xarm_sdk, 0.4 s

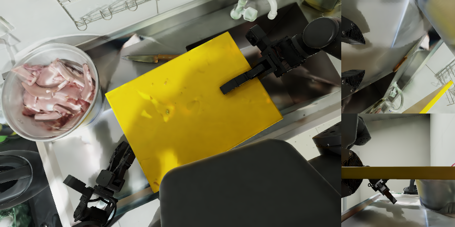R 245 -178 207, -11 99 0, 0 0 -100, 8. L 213 174 68, 65 -70 -30, -34 -62 70, 46. Camera 159 34 780, 14 -6 -99, -39 -92 0
right.set_servo_cartesian([245.0, -178.4, 207.3, -89.9, 0.3, 6.5])
right.set_gripper_position(67)
left.set_servo_cartesian([213.0, 173.9, 68.0, 112.9, -40.1, 28.0])
left.set_gripper_position(369)

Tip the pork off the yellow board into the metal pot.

right.set_servo_cartesian([251.2, -185.9, 185.1, -89.8, -0.1, 5.2])
right.set_gripper_position(0)
left.set_servo_cartesian([212.9, 173.7, 68.1, 113.0, -40.2, 27.8])
left.set_gripper_position(357)
